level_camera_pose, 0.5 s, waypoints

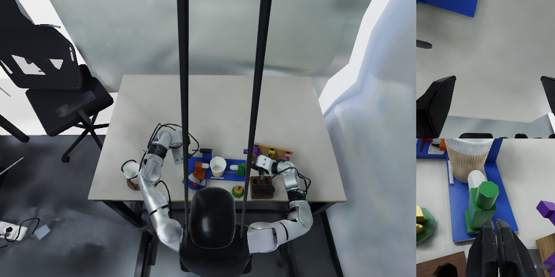R 172 966 434, -77 54 34, 26 -21 94, 0. L -151 920 512, -10 93 36, -97 -1 -24, 81. Camera 1061, -1 86 51, 100 2 0
R543742358423554534526479594000 L462730378490593536403499476081

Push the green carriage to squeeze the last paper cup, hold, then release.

R533742359423553535527478594000
